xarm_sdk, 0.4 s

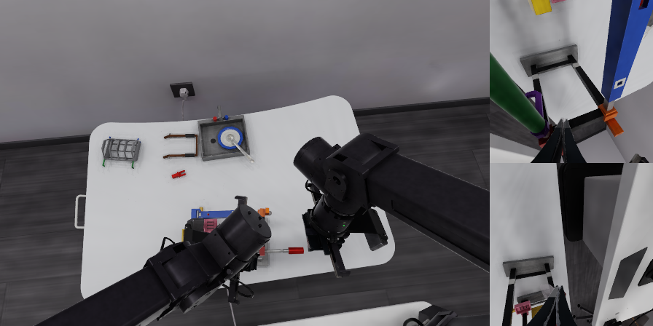R 189 -136 149, -32 20 -92, -94 2 34, 0. L 213 -34 149, 25 -38 -89, 91 -22 35, 0. Camera 135 -7 743, 37 -5 -93, -13 -99 0
right.set_servo_cartesian([188.7, -136.4, 149.5, 160.1, 10.5, -95.0])
right.set_gripper_position(0)
left.set_servo_cartesian([213.1, -33.6, 148.5, 158.3, 16.6, 69.6])
left.set_gripper_position(0)

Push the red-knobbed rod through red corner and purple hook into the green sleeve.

right.set_servo_cartesian([189.0, -136.6, 149.5, 160.0, 10.5, -95.1])
left.set_servo_cartesian([212.3, -36.6, 148.0, 158.3, 16.6, 69.7])
